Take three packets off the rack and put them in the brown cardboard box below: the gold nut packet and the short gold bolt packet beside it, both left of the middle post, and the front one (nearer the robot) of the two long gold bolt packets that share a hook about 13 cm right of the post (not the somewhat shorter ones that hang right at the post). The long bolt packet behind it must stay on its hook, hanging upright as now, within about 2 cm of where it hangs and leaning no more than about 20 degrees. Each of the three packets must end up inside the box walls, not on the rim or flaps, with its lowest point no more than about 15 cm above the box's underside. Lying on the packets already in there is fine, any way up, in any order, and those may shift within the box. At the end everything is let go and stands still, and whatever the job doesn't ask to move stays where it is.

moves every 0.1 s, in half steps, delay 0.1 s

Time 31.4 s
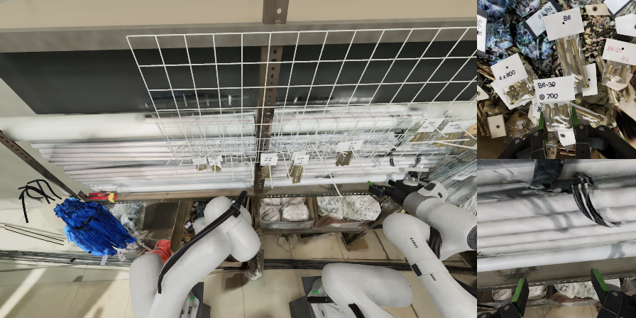C549 R645672361498554584600497504087e604644199 L472816347493597521595500532039e491657307

L499506496500500500506e509510492
hold
hold
L496502499
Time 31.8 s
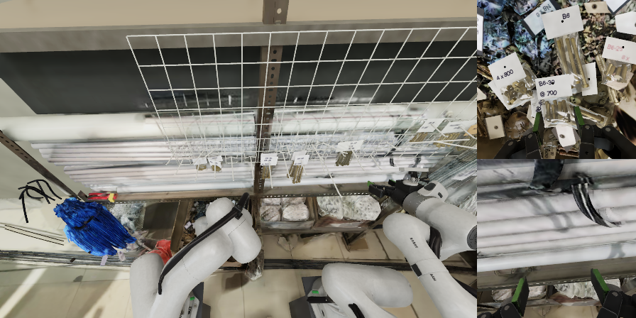C549 R645672361498554584600497504087e604644199 L473817347493597521595500532048e492659307

hold
hold
L499476494
L500452490
L519422493509500507500
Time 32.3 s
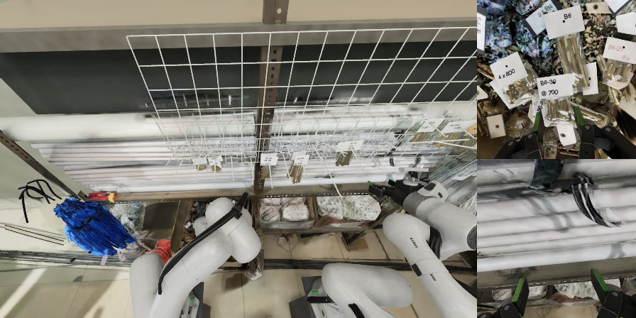C549 R645672361498554584600497504087e604644199 L472815347493597521595499532048e492656304

L538412496516500511500
L560406494523502514500
L561404490524502512500
L550398498522502508500
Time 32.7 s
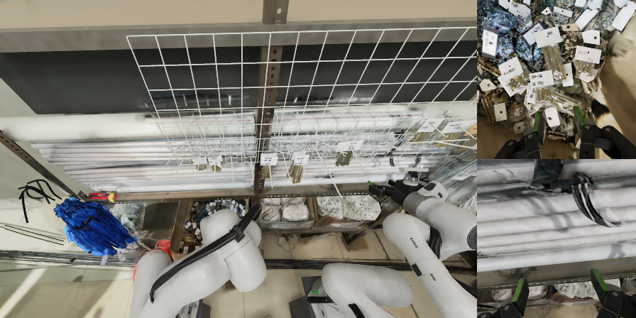C549 R645672361498554584600497504087e604644199 L482797346488594533595501531048e493642284

L548396496519502507500
L546392496517500505500
L548394494515502506500
L545396492515502506500
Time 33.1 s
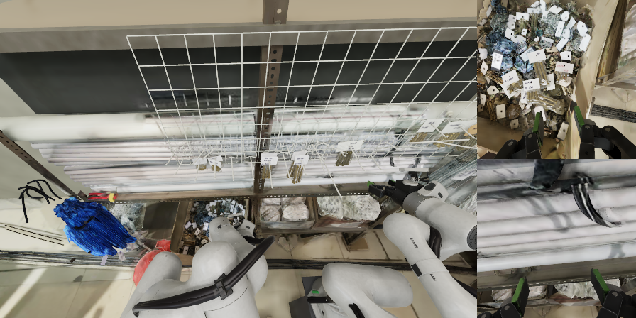C549 R645672361498554584600497504087e604644199 L493776346486588546596500530048e487630258

L544394495515502506500
L543394491515502506500
L543394491515502506500
L544394495517502505500
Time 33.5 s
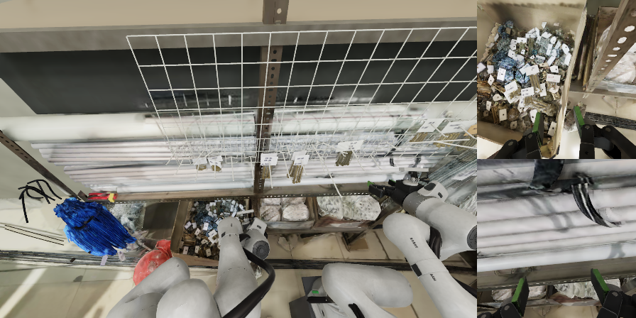C549 R645672361498554584600497504087e604644199 L502757345485582555596500527048e477624239

L544394495517502505500
L543396493519504505500
L543394493519504505500
L544394495521504506500
